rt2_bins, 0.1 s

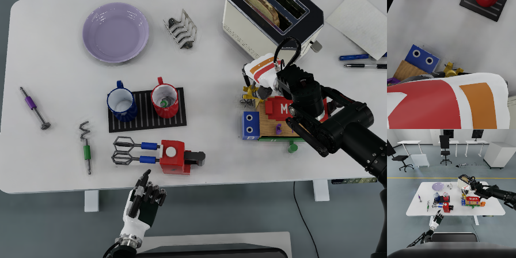R 527 -125 119, -13 30 -95, 89 45 3, 19, tips -50 110 194, -57 153 213, -55 106 159, -75 108 152, -96 111 146. L 317 144 108, 86 -7 50, 49 -8 -87, 30, tips 34 110 188, 39 174 197, 42 129 142, 58 138 132, 77 146 123. Camera 166 35 1075, 26 -1 -97, -3 -100 0

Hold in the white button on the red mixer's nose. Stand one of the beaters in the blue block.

0 128 125 138 128 129 128 187 128 128 128 128 128 128 128 128 128 128 128 128 128 128 128 130 128 128 131 137 128 186 128 128 128 128 128 128 128 128 128 128 128 128 128 128 128
